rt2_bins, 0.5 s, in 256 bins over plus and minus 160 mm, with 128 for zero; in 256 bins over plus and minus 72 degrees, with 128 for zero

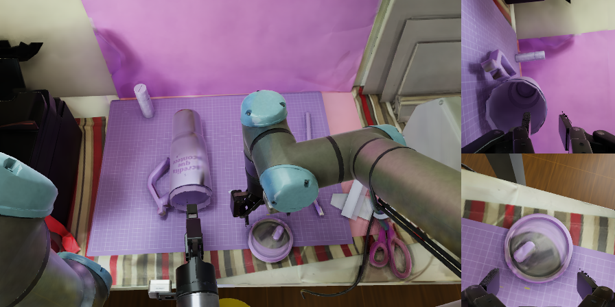R 330 -92 55, -20 -6 -98, -26 96 0, 88. L 317 66 100, 99 12 -6, 7 -10 99, 35. Camera 8 -32 843, 52 2 -85, 0 -100 -2

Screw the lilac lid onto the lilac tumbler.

0 127 127 108 128 128 127 0 149 131 132 126 130 128 152
